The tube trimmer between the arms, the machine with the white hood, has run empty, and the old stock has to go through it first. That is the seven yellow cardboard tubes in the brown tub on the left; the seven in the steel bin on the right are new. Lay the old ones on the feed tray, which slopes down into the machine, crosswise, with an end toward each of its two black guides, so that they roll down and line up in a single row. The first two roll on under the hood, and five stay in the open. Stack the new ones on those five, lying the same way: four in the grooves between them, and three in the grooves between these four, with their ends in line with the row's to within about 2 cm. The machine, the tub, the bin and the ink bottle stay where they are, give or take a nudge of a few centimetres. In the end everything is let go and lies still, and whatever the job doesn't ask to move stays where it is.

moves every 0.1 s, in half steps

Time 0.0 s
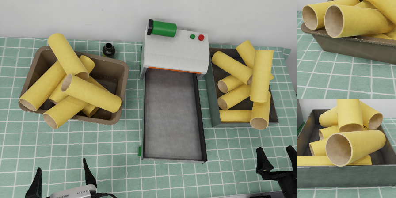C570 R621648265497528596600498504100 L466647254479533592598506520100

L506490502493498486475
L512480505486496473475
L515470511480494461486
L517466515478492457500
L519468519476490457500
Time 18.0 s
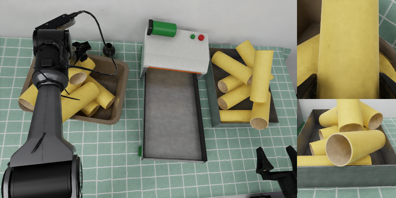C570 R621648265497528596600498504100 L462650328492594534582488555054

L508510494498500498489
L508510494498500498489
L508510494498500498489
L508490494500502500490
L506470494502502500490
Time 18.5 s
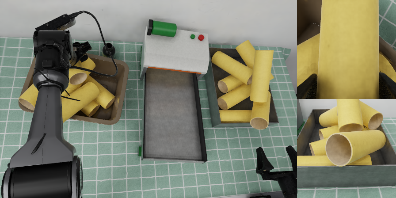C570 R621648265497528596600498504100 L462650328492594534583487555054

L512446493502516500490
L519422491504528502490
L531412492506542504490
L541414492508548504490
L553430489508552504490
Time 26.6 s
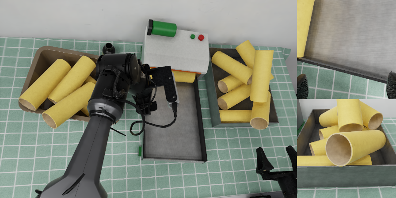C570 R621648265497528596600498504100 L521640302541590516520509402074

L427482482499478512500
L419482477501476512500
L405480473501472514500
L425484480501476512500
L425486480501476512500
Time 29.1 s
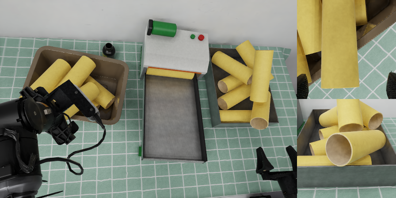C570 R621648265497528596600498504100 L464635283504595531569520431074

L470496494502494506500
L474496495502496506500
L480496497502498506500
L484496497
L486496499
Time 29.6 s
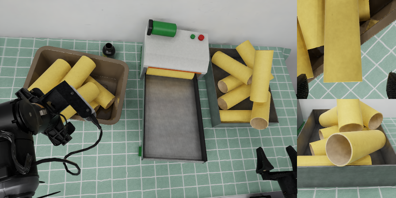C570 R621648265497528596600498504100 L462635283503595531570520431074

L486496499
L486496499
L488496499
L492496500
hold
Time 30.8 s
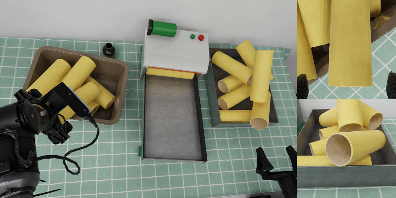C570 R621648265497528596600498504100 L459641285499595532570523433074

L507570524
L509564523
L507556518
L507542514
L509534511
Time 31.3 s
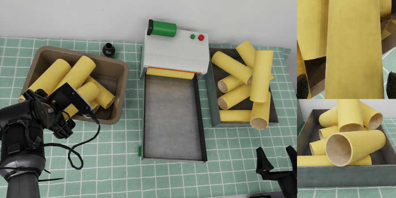C570 R621648265497528596600498504100 L459651288499595532571523433074

L510528507
L512524505
L512522505
L512518503
L512516503498498496468
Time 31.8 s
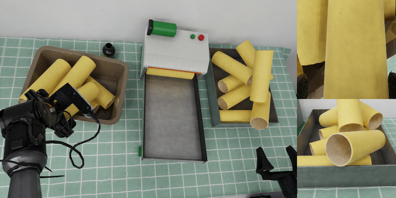C570 R621648265497528596600498504100 L458653289498595532571524433068

L512514501498498496468
L512512501498498496481
L510510501498498496489
L510510501498498496489
L510510501498498496489
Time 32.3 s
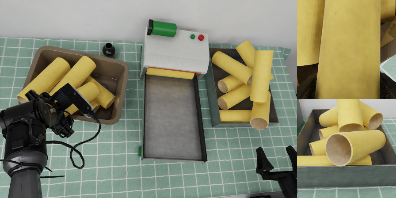C570 R621648265497528596600498504100 L459654289498595532571524434055

L508492500
L506470498
L514442501500508496490
L520416503502514494490
L546406509502526492490
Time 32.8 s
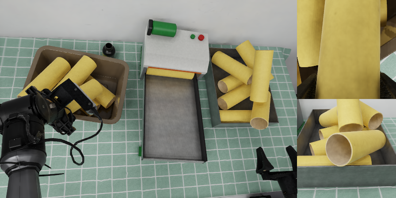C570 R621648265497528596600498504100 L462647290503595531570520432054

L567406512503534490490
L583426513505536488490
L587444513505534488490
L585458513505532488490
L585468515505532488490
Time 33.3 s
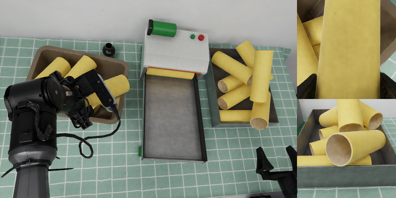C570 R621648265497528596600498504100 L479637294518594531555516418054

L585478515505532486490
L583482515505532486490
L583486517505532486490
L585490517503532486490
L583492517503532486490
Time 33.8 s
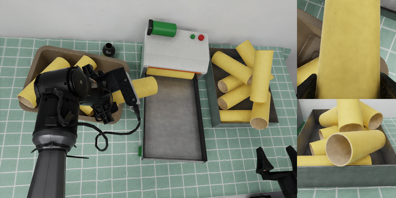C570 R621648265497528596600498504100 L496637297533591527539513409054

L583496517503532486490
L585498517503532486490
L585500519503532486490
L583504519501532486490
L583506519501532486490
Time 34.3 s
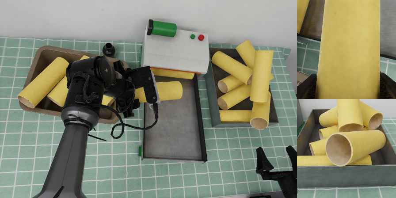C570 R621648265497528596600498504100 L514641301546587518522509403054

L581508519501530486490
L579514519503530486490
L573518518503528486490
L563516516503526488490
L549510515503522490490
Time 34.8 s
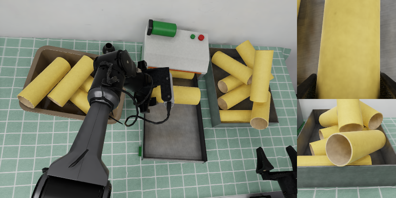C570 R621648265497528596600498504100 L529648304555583507505505400054

L535508514504516492490
L523506511504512494490
L516504509502510496490
L513502511504508496490
L511498511504508498490
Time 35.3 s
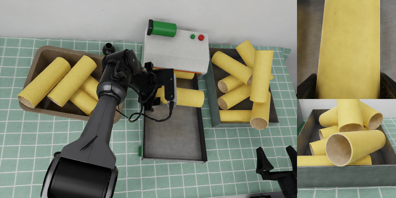C570 R621648265497528596600498504100 L534653306557582502499503400054

L510496509504506498490
L510496509504506496490
L508496508504506496490
L505492510504506496490
L504488508506504498490
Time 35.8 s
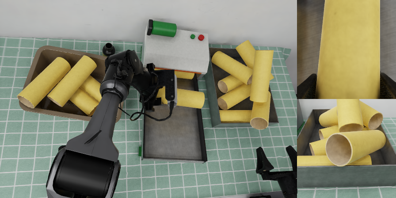C570 R621648265497528596600498504100 L535656306558582501498502400054

L502482506506504498490
L502482506506504498490
L500482504506504498490
L500480504506504498490
L500484504
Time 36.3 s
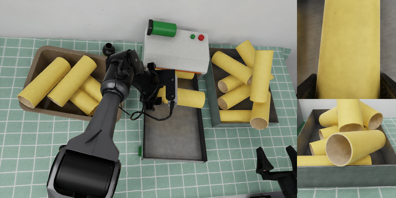C570 R621648265497528596600498504100 L536655307558581501497504400054

L500486502
L498488500
L498492498
L500496498
L500498498
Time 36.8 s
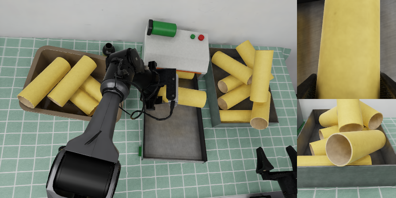C570 R621648265497528596600498504100 L536654307558581502495505400054

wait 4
L496518502498494502490
L492534504496490504490
L492542506494488504490
L494546506494488504490
L496544506496490504490
L496542504496492504490
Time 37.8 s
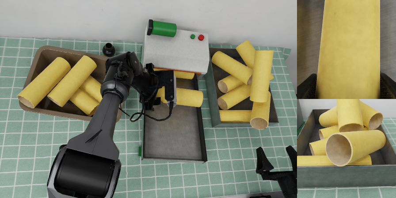C570 R621648265497528596600498504100 L535658308557582503500504400054

L498536504496494502490
L498532504496496502490
L498526502496496500514
L498522500498496500513
L498518500498496502509
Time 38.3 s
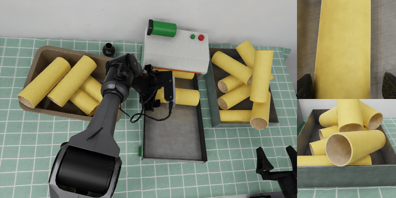C570 R621648265497528596600498504100 L535661308557582504501503400066

L498518500
L496516500
L496516500
L490500497498498502500
L484480495500500500500
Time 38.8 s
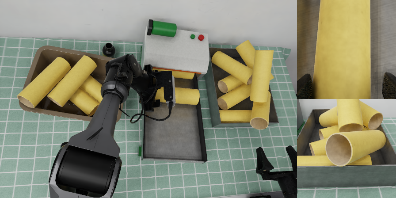C570 R621648265497528596600498504100 L535661308557582504502504400066

L472452492502498500500
L461428490
L431418488500486506509
L407420487497474512509
L399436488497468514505
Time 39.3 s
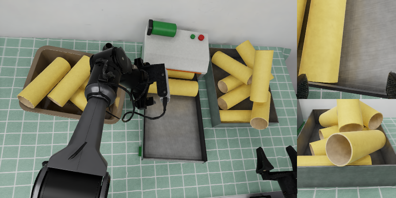C570 R621648265497528596600498504100 L524648307554583510511505401074

L401456486497466514500
L409472485495470514500
L411480485495470514500
L409482487497470514500
L413486487497470512500
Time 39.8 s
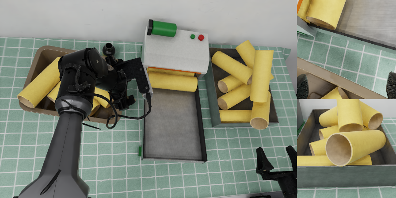C570 R621648265497528596600498504100 L506642305544588520531506405074

L411488487497470514500
L408488489497468514500
L412490489497470514500
L410492489497468512500
L408494489497468512500
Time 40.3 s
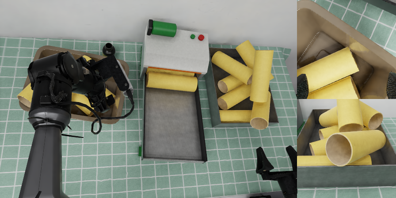C570 R621648265497528596600498504100 L489640303532591526549507413074

L414494489497470512500
L412496489495470512500
L411496487495468514500
L415498487495470512500
L413498487495468512500
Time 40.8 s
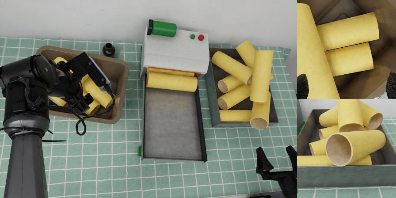C570 R621648265497528596600498504100 L473640302520594529565510425074

L409498487495468512500
L413498487495470510500
L411498487495468510500
L410498489497468510500
L412500491497470510500
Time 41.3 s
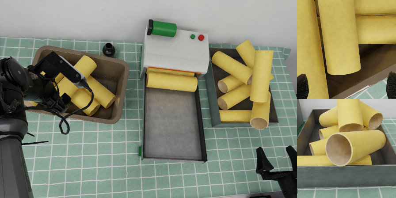C570 R621648265497528596600498504100 L456640299508595529579511440074

L436498496500478508500
L444500501500484506500
L448500503500488506500
L448500503500488506500
L454500501500490506500
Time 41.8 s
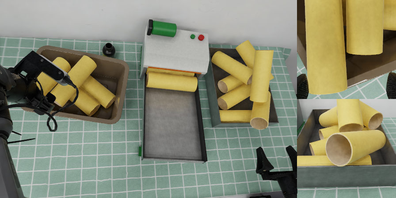C570 R621648265497528596600498504100 L447641298503596528584512448074

L460498502502492504500
L466498502502492504500
L468498502502494504500
L470498504502494504500
L468498504502494504500
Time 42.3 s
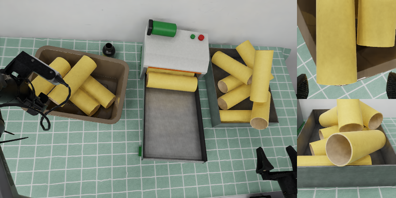C570 R621648265497528596600498504100 L442642297502596528586512451074

L470496504502496504500
L476496505
L482496505
L486496505
L486496503
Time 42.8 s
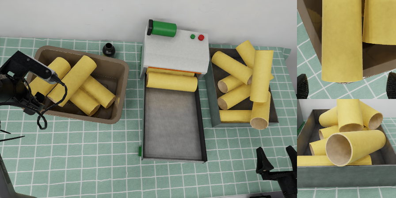C570 R621648265497528596600498504100 L440642298501596528587513453074

L488494503
L490496503
L494498504
L496500502
hold
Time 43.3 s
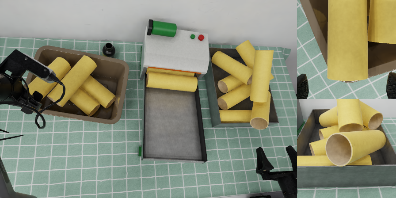C570 R621648265497528596600498504100 L439642298500596528587514453074

hold
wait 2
L500528508494496498500
L499556516490492495500
L499568518490494497500
L503564516494494498500
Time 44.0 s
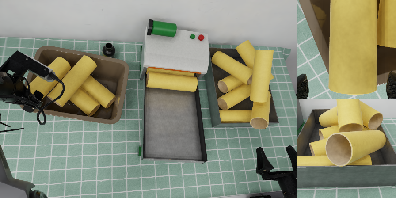C570 R621648265497528596600498504100 L437649300500597525588512455074

L507552512
L510544507
L512536505
L512530503
L512524501
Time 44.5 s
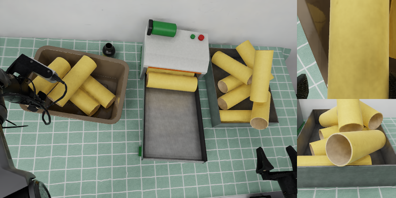C570 R621648265497528596600498504100 L437656302499597525589512456074

L512520499
L514516499
L514514499
L514512497498500496468
L514510497498500496468
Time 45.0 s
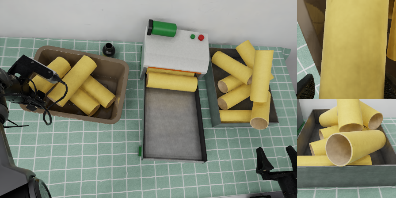C570 R621648265497528596600498504100 L437657303499597525589513456059

L514510497498500496481
L514508497498500496488
L512508497496500496488
L512508497496500496488
L510488497500500498490
